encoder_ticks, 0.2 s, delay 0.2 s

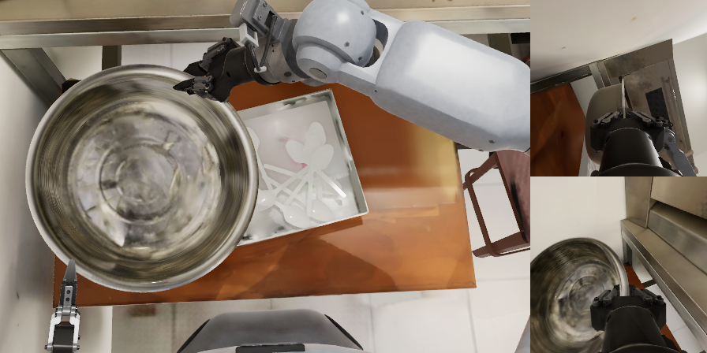R joints 15 56 -54 96 74 -42 -17, 502 116 221, 17 71 -68, 94 -32 -9, 19. L joints 137 -73 -39 -123 -93 -12 49, 228 269 222, 98 -11 15, -18 -29 94, 5. Camera 122 4 1014, 27 -1 -96, -5 -100 0
2221,2691,1432,3136,2891,1567,1852,19,3609,1220,1600,651,987,1912,2605,5

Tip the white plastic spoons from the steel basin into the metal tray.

2382,2991,1148,2865,3003,1569,1734,0,3627,1208,1664,721,827,1948,2618,0
